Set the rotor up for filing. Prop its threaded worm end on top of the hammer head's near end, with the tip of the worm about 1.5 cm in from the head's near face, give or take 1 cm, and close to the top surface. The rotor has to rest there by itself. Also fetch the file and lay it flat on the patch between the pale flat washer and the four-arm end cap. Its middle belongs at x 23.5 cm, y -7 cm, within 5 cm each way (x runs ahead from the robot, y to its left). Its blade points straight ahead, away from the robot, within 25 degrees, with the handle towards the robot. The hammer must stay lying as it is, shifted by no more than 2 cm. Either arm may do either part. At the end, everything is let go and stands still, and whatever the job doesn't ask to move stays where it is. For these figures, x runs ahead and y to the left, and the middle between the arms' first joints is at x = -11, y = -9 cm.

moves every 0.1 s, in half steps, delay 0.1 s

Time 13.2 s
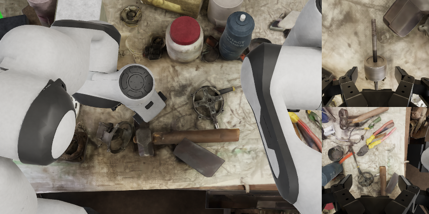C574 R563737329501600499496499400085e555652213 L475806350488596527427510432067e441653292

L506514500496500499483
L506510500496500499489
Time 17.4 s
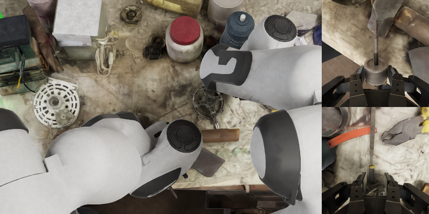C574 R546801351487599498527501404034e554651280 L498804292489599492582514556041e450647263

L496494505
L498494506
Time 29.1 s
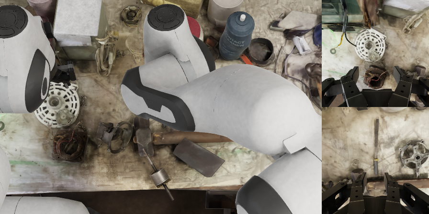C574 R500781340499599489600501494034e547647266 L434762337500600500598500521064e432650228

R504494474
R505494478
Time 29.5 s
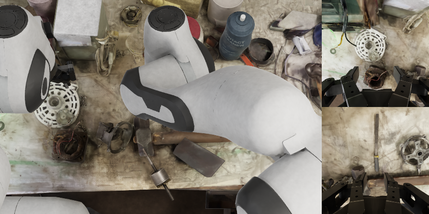C574 R499782337498599486600501492034e547647265 L434762337500600500598500521064e432650228

R508492496
R504494499
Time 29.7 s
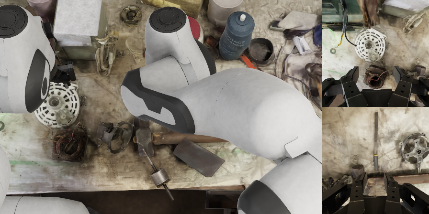C574 R500781337497599486600501492034e547647264 L434762337500600500598500521064e432650228

hold
hold
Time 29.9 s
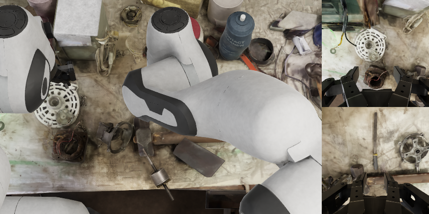C574 R500780337497599487600502492034e548646263 L434762337500600500598500521064e432650228

R497504501
R497504501
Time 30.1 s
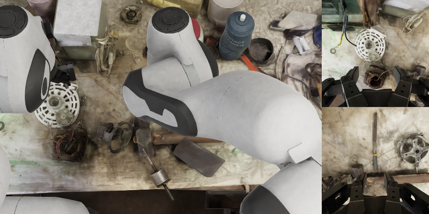C574 R500780336497599487600502493034e548646263 L434762337500600500598500521064e432650228

R497504501
R497504501
R497504501
R497504501
R497504501
R497504501
R497504501
R497504503
R497504503
R497502503
R497502503
R497500503
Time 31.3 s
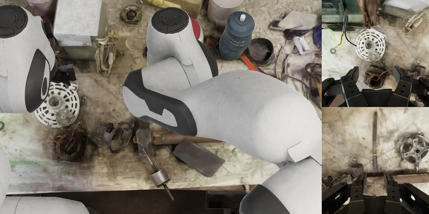C574 R500781336497599486600502493034e548647263 L434762337500600500598500521064e432650228

R496500505
R496498505
R496498505
R496498505
R499500504
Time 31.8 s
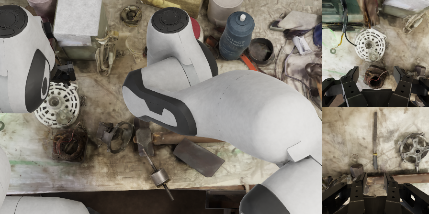C574 R500781337497599486600502493034e548647263 L434762337500600500598500521064e432650228

hold
hold
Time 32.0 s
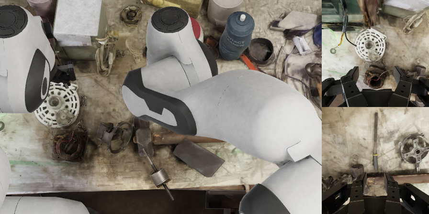C574 R500781337497599487600502493034e547647263 L434762337500600500598500521064e432650228

hold
hold
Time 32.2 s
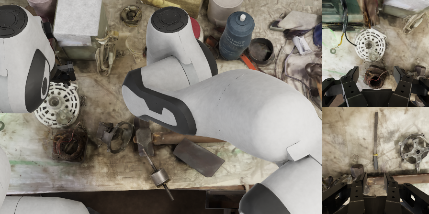C574 R500781337497599486600502493034e547647264 L434762337500600500598500521064e432650228

hold
hold
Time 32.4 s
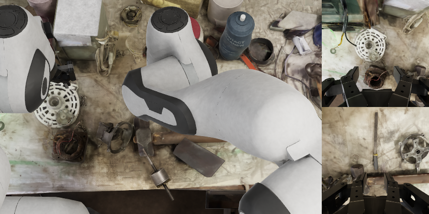C574 R500781337497599486600502493034e547647264 L434762337500600500598500521064e432650228

hold
hold
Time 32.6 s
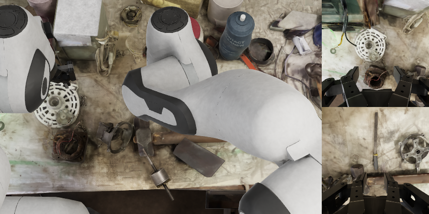C574 R500781337497599486600502493034e547647264 L434762337500600500598500521064e432650228

done
